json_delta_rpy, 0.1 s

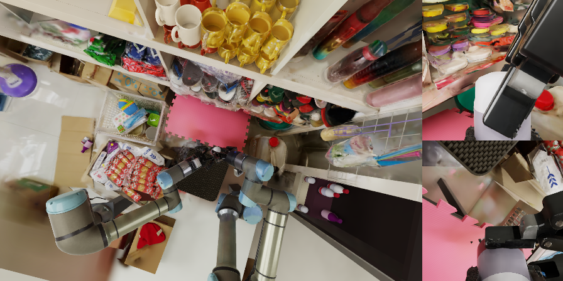R 369 -294 689, 31 54 -78, -37 83 43, 38. L 365 -282 658, 38 -82 -42, -91 -40 -3, 38. Camera 372 -226 1601, 6 -5 -100, -8 -100 4

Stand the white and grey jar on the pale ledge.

{"right": {"grip": 0.00}, "left": {"grip": 0.08}}
